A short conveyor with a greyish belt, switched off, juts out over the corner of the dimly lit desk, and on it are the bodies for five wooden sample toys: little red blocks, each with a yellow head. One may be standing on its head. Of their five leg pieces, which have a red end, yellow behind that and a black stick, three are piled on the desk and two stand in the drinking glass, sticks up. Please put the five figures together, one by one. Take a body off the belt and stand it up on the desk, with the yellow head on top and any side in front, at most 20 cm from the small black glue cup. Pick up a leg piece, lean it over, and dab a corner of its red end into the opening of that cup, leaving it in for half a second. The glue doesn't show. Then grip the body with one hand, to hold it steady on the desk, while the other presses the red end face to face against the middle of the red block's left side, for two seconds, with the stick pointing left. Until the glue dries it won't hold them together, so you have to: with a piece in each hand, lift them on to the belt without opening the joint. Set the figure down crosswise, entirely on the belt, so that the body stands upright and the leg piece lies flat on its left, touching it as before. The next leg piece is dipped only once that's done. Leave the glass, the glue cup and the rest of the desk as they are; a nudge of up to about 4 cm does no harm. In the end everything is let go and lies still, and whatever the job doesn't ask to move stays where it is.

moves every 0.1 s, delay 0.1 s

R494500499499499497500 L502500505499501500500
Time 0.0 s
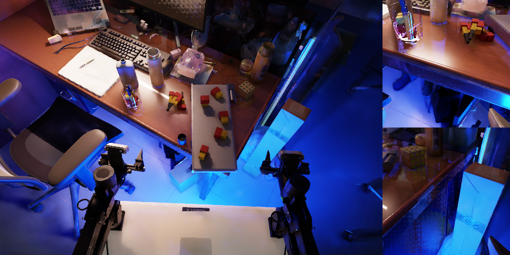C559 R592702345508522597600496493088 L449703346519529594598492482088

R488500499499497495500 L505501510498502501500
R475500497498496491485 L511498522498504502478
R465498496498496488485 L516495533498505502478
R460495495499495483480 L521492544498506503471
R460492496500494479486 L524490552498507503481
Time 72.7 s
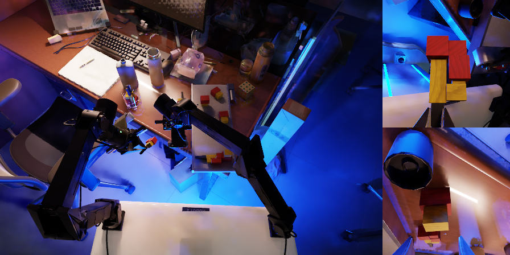C559 R492707377492592538400493497040 L465686338553584512580446525011

R514494514484533519506
R513498513482534519500
R512500511480534519500 L508502505
R510500511479534519500 L515505510
R510499513479534517500 L529511519500501500490
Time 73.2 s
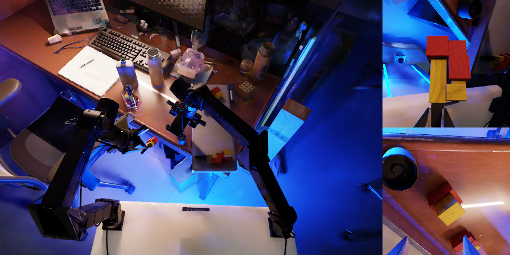C559 R497705380476596517418471549046 L467686339553584512580446525011

R510499512478534516500 L539515526
R510500511477534515500 L546516532501500499490
R509500512476533515500 L547516535
R508499512476531514500 L540512531
R508500512477529513500 L533508526502499499490
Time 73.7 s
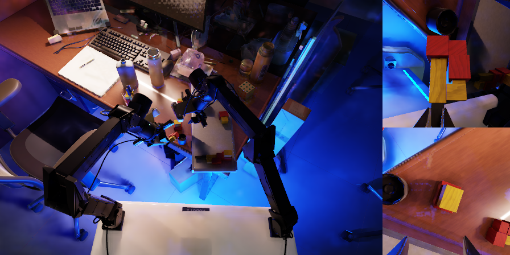C559 R502704383455589498462482591046 L487695350553584509581447524011

R506500511483523509500 L519503516
R504497510489516507500 L509501509
R501495508496509504500 L503499504
R501495507500505502500 L502498503
R501495507502503501500 L501498502
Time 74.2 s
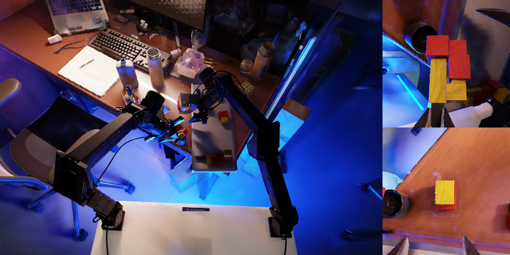C559 R504706384444582491487503599046 L494697355553584510581446524011

R501495507503502500500 L501499502
R502495507503502500500 L501499502
R502496507503502500500 L501499502
R502497507503502500500 L501499501
R502499505 L500499501
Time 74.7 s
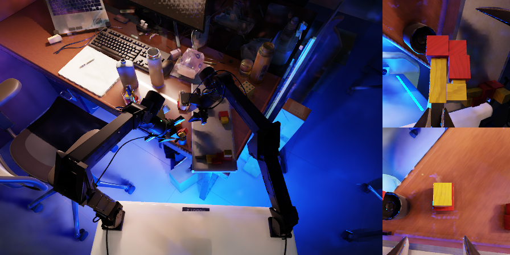C559 R503705385443581492489502599046 L494697355553584510581446524011

R502500503
hold
hold
hold
L500503500
L500506500
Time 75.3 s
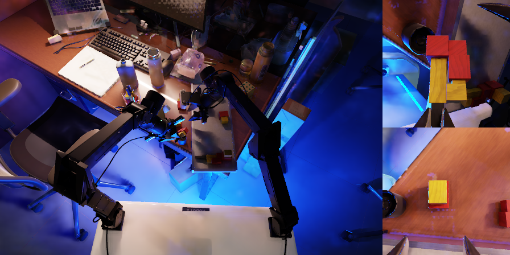C559 R504705386443582494490500599046 L494696355553584511581446523011

L500512499
L500516499
L500516500
L500514500
L500509500
